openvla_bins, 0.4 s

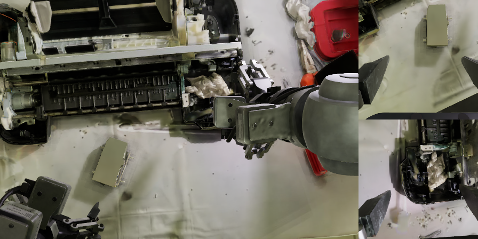R 84 -20 767, -30 -8 95, -9 -99 -11, 87. L -169 116 739, 12 -27 96, 94 35 -2, 87. Camera 869, 2 -13 -99

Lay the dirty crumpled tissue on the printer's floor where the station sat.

130 130 123 128 128 128 255 128 128 128 128 128 128 254
